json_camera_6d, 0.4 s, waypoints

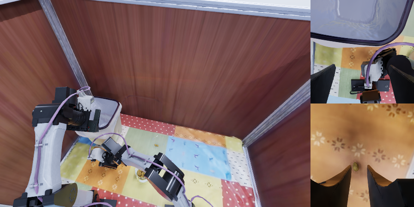R -268 360 777, -67 52 53, -4 -74 68, 25. L -319 119 635, 2 23 97, 100 8 -4, 87. Camera 871, 3 -67 -74
{"right": {"position": [-0.268, 0.360, 0.777], "rotation": [-0.743, -0.431, -0.512, -0.039, -0.736, 0.675], "gripper": 0.025}, "left": {"position": [-0.319, 0.119, 0.635], "rotation": [0.087, -0.970, 0.225, 0.996, 0.080, -0.039], "gripper": 0.087}}

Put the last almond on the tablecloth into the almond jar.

{"right": {"position": [-0.264, 0.377, 0.788], "rotation": [-0.761, -0.425, -0.491, -0.030, -0.732, 0.681], "gripper": 0.026}, "left": {"position": [-0.319, 0.119, 0.635], "rotation": [0.087, -0.971, 0.224, 0.996, 0.080, -0.039], "gripper": 0.087}}
